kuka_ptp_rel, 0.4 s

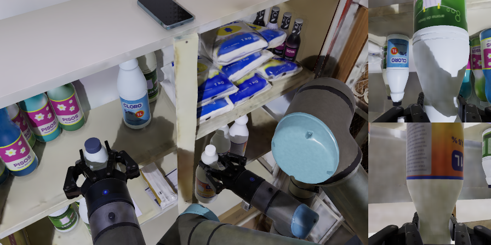R joints 116 -43 139 -273 -101 1, 446 91 -54, 96 27 -7, -27 96 0, 43. L joints 110 -98 139 -210 -120 6, 454 382 182, 97 -17 -17, 18 98 0, 48. Camera 20 443 712, 57 -36 -74, -54 -84 0

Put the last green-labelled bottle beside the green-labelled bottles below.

R: PTP_REL {A1 0.06, A2 1.42, A3 0.06, A4 -1.24, A5 -1.65, A6 -0.05}
R: GRIP(4.0)
L: PTP_REL {A1 0.98, A2 3.41, A3 1.18, A4 -4.09, A5 0.15, A6 0.25}
L: GRIP(8.2)
